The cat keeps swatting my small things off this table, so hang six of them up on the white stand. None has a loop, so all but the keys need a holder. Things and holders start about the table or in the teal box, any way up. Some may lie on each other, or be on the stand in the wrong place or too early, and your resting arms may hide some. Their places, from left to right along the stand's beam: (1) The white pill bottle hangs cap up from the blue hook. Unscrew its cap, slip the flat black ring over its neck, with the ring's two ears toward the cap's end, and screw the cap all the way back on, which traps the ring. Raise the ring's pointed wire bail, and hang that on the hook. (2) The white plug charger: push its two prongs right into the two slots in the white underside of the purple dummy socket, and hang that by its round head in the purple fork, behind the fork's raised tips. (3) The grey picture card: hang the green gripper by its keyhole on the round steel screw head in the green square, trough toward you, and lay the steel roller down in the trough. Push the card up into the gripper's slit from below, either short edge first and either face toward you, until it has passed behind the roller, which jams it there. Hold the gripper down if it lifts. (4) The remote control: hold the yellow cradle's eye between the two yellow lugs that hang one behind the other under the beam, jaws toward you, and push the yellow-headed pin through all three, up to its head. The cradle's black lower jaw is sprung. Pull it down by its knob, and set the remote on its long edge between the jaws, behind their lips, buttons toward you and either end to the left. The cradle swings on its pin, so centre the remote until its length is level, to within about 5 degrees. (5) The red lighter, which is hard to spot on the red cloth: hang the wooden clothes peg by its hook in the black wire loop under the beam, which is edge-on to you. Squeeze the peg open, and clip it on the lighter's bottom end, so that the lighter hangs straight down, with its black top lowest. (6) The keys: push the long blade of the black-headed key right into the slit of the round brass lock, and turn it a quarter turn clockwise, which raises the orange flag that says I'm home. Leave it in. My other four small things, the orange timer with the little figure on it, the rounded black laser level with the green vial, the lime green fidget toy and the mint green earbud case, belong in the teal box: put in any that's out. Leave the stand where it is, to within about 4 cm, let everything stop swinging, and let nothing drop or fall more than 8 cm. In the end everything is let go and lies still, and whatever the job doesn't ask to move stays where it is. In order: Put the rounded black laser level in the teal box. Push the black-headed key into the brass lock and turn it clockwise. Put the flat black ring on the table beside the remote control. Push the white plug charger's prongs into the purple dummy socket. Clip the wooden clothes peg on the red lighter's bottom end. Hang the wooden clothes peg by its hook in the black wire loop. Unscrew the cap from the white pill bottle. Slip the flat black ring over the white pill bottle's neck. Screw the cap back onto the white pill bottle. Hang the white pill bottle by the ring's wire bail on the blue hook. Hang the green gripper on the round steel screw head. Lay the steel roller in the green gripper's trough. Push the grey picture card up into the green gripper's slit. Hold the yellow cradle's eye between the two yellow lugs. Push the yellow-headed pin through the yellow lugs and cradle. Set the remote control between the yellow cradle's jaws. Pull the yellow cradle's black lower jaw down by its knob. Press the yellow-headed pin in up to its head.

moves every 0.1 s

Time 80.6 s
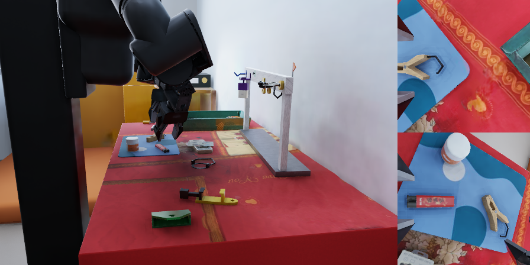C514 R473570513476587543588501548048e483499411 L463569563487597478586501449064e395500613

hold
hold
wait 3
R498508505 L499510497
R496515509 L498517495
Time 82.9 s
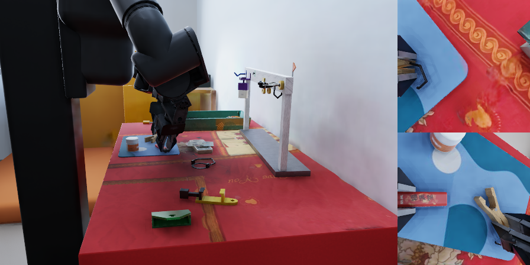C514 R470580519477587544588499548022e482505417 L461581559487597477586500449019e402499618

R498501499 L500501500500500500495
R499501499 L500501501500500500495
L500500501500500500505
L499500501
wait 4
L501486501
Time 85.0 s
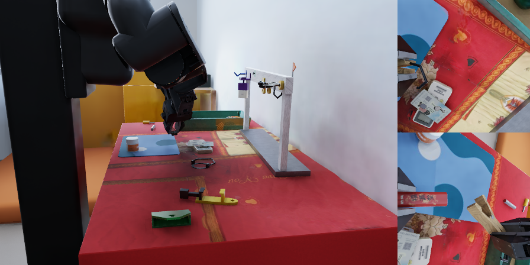C514 R478564520481571567594492534021e476496404 L480551555532594485565467431019e404492626

R519492503516510504490 L520478491502507483500
R519491503516509504490 L519479492502507484500
R519491503517509503490 L519478492503508483500
R519492503517510503490 L519478492503508483500
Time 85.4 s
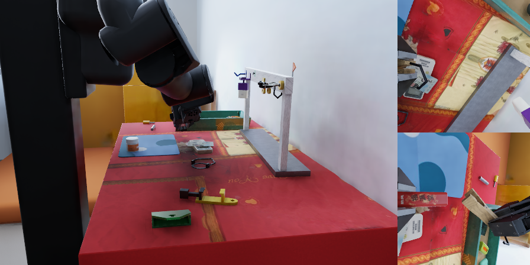C514 R487560522488551585598490519021e472494401 L489541552554583484546455424019e405491626

R518492503516510504490 L519479492503507484500
R518492504517510504490 L520478492503507483500
R519491505517510503490 L520477491503507483500
R518492504517510504490 L520478492503507483500
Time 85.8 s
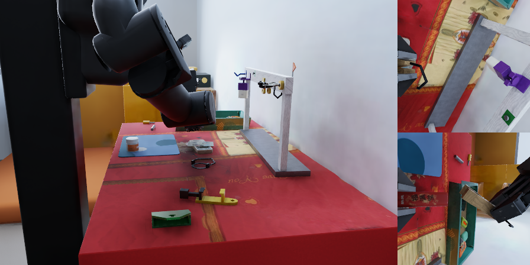C514 R495556523499528596600492503021e469498403 L498532549572567481526450417019e406492627

R519490504517509504490 L521478492503507483500
R519492504517509503490 L520480493503507484500
R519491505517510503490e485524521 L521479493503507483500
R517492505516510504490e484524522 L519481494504507484500
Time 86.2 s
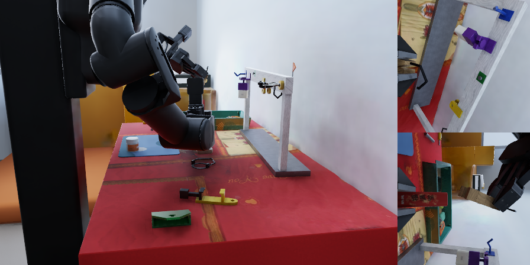C514 R503552525512504599599497489021e465506409 L506522546584548475503450414019e407492627

R515492503514509503490 L516485495503506487500
R513494503511506502490 L513488497502504490500
R512483507509505502490 L516485496503505488500
R512471511509505502490 L520480494503506484500
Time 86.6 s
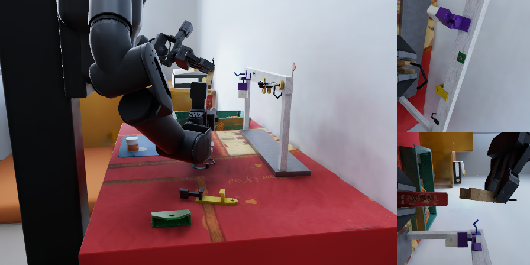C514 R508548526520491597598503480021e462511415 L513515543590532469486454412019e410493627

R507477508506503501490 L513488497502503490500
R502491504 L504499500
R501497501
R500497501
R500497501
R500497501
R500497501
R500497501
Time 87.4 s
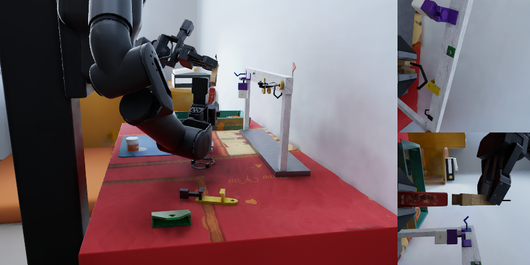C514 R509544528522488597598504478021e462511415 L515513543591528468483456412019e410495626

hold
hold
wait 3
R500498501501500501490
R500496503501501502490
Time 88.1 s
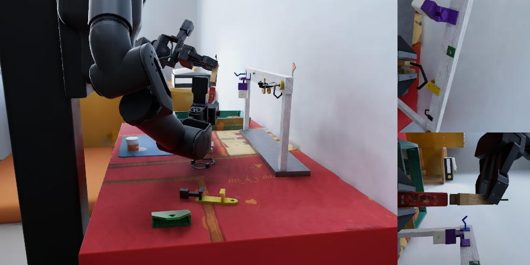C514 R509543528523487596597505478021e462511415 L515513543591528468483456412019e410495626

R499495503
R499495502
R500495501
R500495501
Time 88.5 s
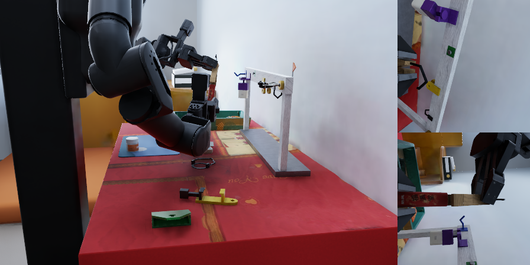C514 R509541529523487596597507477021e462511414 L515513543591528468483456412019e410495626

R501495502
R502495502
R502494502
R502493501
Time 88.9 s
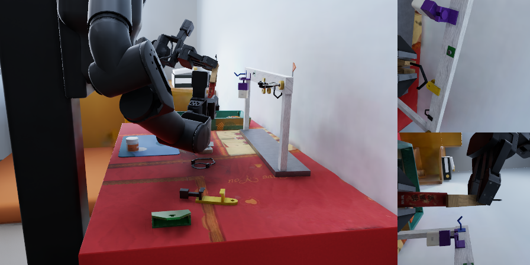C514 R509539530523487596597507477021e462510414 L515513543591528468483456412019e410495626

R502493502
R502494502
R502496501
R502499499
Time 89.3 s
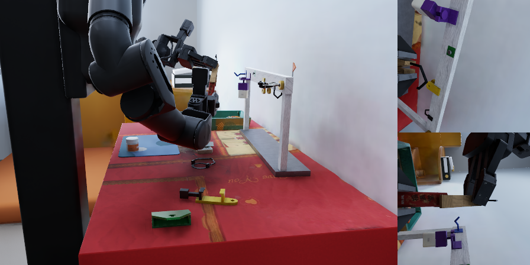C514 R509537531523487596597507477021e463510413 L515513543591528468483456412019e410495626

R502500499
hold
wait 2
L500500500500500500514
L500500500500500500506
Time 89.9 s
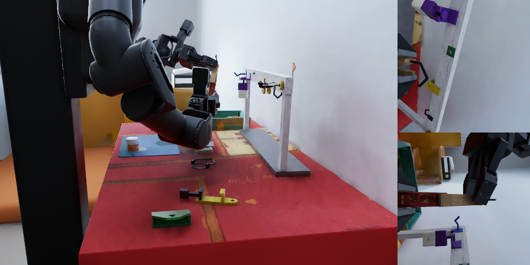C514 R510537531523487596597506477021e463510413 L515513543591528468483456412026e410495626

L500500500500500500510
L500500500500500500505
L500500500500500500512
L500500500500500500509
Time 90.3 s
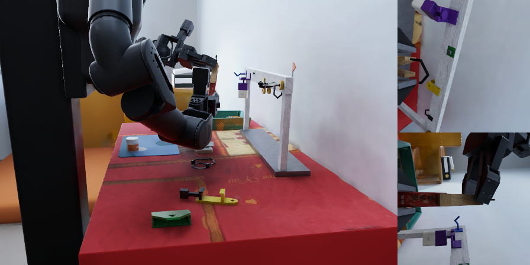C514 R510537531523487596597506477021e463510413 L515513543591528468483456412037e410495626

L500500500500500500513
L500500500500500500509
L500500500500500500506
hold
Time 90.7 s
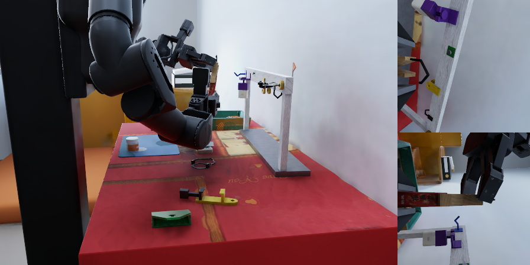C514 R510537531523487596597506477021e463510413 L515513543591528468483456412048e410495626

hold
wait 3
L499506496500501502500
L499513492500502504500
L498516491500503505500
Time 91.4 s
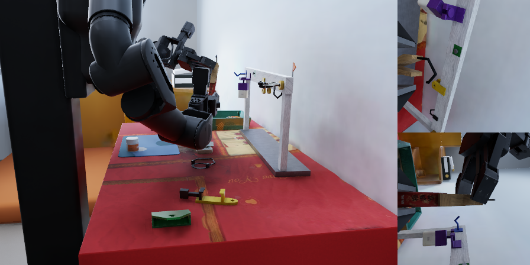C514 R510537531523487596597506477021e463510413 L514516541589531467483455412048e411496625

L498516491500503506500
L499515491500502505500
L500512493500501504500
L499510494500501503500
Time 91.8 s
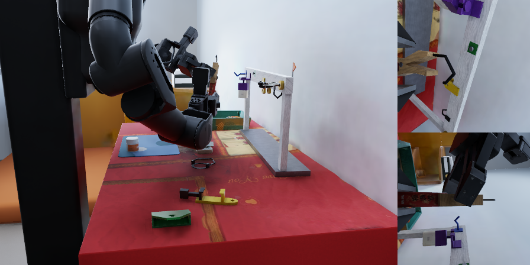C514 R510537531523487596597506477021e463510413 L514522537586537464483454413048e412499623

L499505497
L499505498500501502500
L499505497
L500505497500500502500
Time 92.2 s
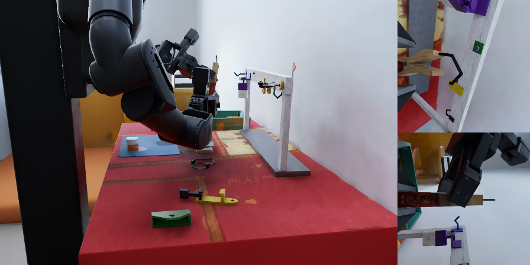C514 R510537531523487596597506477021e463510413 L513524536584539463484454413048e412500623

L499506497
L500505497500501502500
L499505497
L500502499
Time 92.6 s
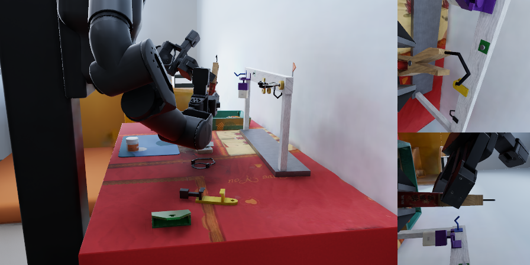C514 R510537531523487596597506477021e463510413 L513526535583541463484454413048e413501622

hold
hold
hold
L500500499500500501460
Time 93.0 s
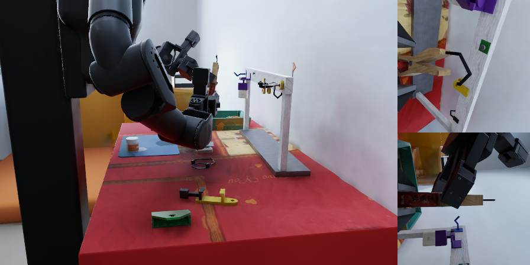C514 R510537531523487596597506477021e463510413 L513526535583541463484454413042e413501622

L500501499500500501460
L500499500500500500465
L500499500500500499475
L500499500500500499475
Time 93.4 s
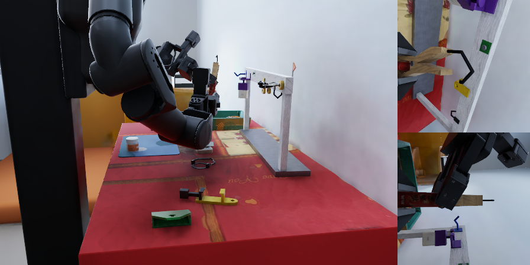C514 R510537531523487596597506477021e463510413 L513527535583541463484454413026e413501622

L500499500500500500475
hold
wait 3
R500500500500500501517
R500500500500500501517
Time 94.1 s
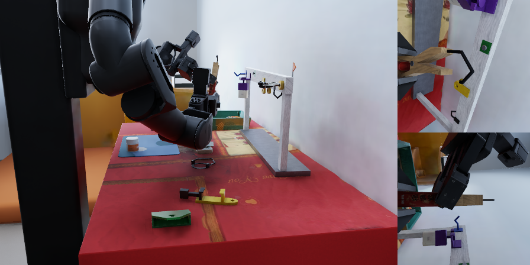C514 R510537531523487596597507477028e463510413 L513526535583542463484454413026e413501622

R500500500500500500514
hold
hold
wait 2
R496501487
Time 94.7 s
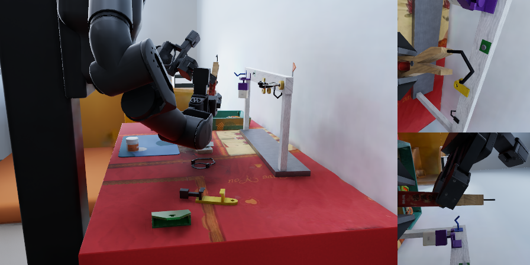C514 R510537530523487596597506477037e463509412 L513526535583541463484454413026e413501622

R493503475
R496506466497503503500
R501504464495505504500
R502501470495504503500
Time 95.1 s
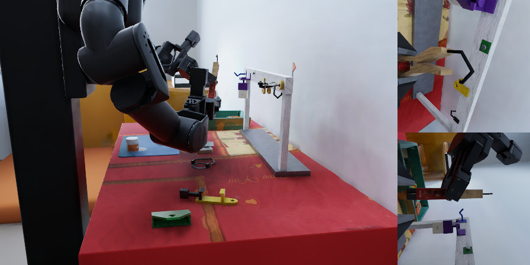C514 R509538517528492596596508473037e461502404 L513526535583541463484454413026e413502621

R504500471494504503500 L507505491502500499490
R507499468492506505500 L513510483503500499490
R509499465491507505500 L516512478503500499490
R503498480495504503500 L510507487
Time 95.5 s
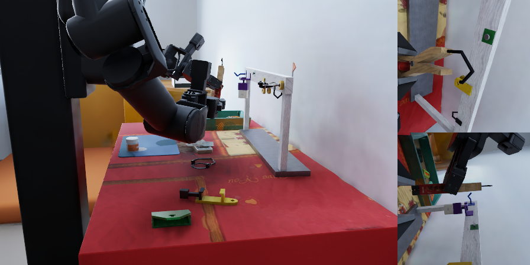C514 R512538505536503593593510464037e461490395 L518530529584541464483458411026e417510614

R503499480495504503500 L511508485503500499490
R506500471493506505500 L516513478505499498490
R509500464490506505500 L519515472505499498490
R503499480494503503500 L510509482
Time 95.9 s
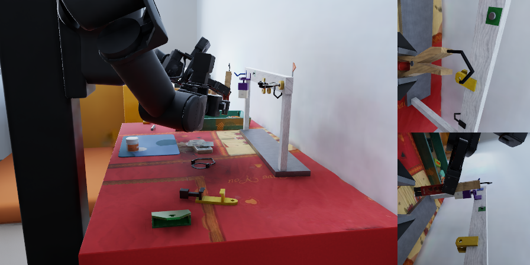C514 R515538494542515589589511456037e462478389 L524534521585541468483464408026e422517604

R504499480495504503500e498479492 L511509483502500500490
R506500471493506504500e500470490 L516513478504500499490
R508500464491507505500 L519515473505500498490
R503499480495504503500 L511509483503500499490e508509478
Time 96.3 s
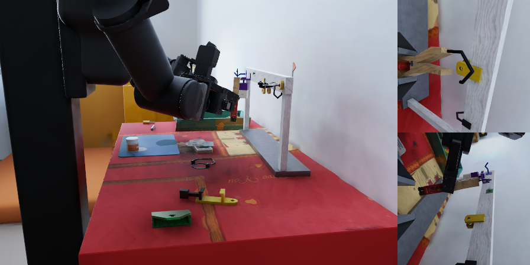C514 R519538482548525584585511448037e463467385 L530538513586541470482470406026e428522595

R503499480495503503500 L510509483503500499490e507508478
R506499471492505505500 L516513478505500499490
R508499465490507505500 L518516472505500499490
R502500481495504503500 L511508483503500499490
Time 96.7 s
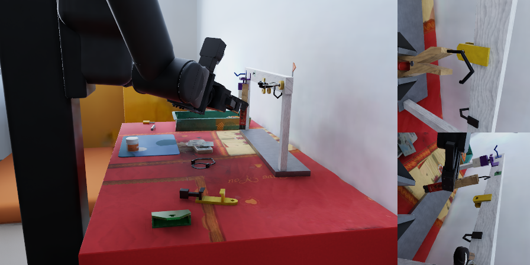C514 R522537471553536577580509441037e465456384 L536543505587541473482476405026e434525585

R498501495 L510509482503500499490
R498501500 L516513478505500498490
L517514474505500499490
L511509483
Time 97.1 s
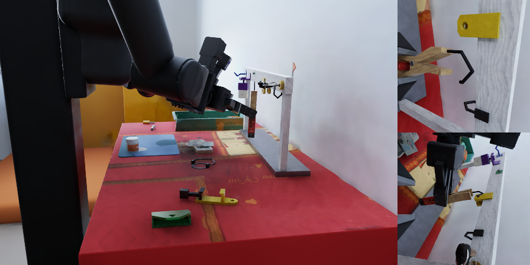C514 R521537471553536577580509440037e465454384 L542548498588541476482482403026e440526578

L508507486502500499490e517499492
L509508486503500499490e519498493
L509506485503500499490
L507504488
